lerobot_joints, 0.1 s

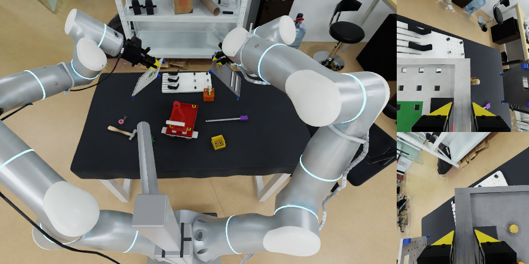R joints 64 -46 -53 95 37 55 8, 740 -132 285, 43 59 -68, -12 -71 -69, 19. L joints 11 -33 -13 94 8 46 -1, 713 154 268, 18 -71 -68, -7 -70 71, 19. Camera -115 -42 965, 55 -1 -84, 1 -100 2
{"right_j1.pos": 64.4, "right_j2.pos": -45.7, "right_j3.pos": -52.6, "right_j4.pos": 95.1, "right_j5.pos": 37.3, "right_j6.pos": 54.9, "right_j7.pos": 7.8, "right_grip.pos": 22, "left_j1.pos": 10.5, "left_j2.pos": -32.6, "left_j3.pos": -12.7, "left_j4.pos": 93.8, "left_j5.pos": 7.6, "left_j6.pos": 46.3, "left_j7.pos": -1.2, "left_grip.pos": 22}

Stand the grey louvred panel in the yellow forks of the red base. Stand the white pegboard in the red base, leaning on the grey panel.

{"right_j1.pos": 66.0, "right_j2.pos": -41.3, "right_j3.pos": -51.4, "right_j4.pos": 99.0, "right_j5.pos": 40.2, "right_j6.pos": 56.8, "right_j7.pos": 6.6, "right_grip.pos": 0, "left_j1.pos": 13.3, "left_j2.pos": -30.2, "left_j3.pos": -15.3, "left_j4.pos": 99.1, "left_j5.pos": 3.6, "left_j6.pos": 48.2, "left_j7.pos": 0.3, "left_grip.pos": 0}
